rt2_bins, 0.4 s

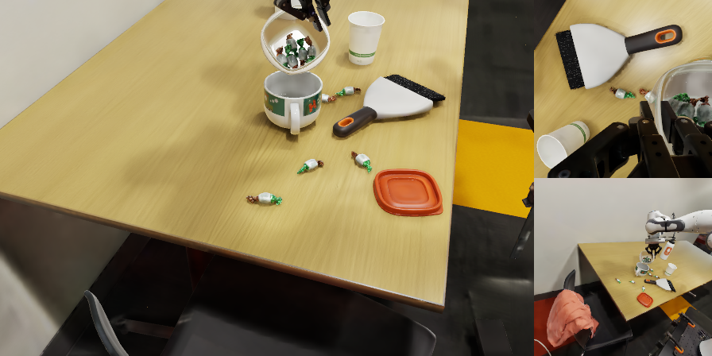R 610 -300 217, -38 -17 -91, 77 49 -41, 14. Camera 637 607 598, 6 -76 -64, -100 -8 0

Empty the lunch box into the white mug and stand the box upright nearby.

0 134 98 127 110 134 142 255
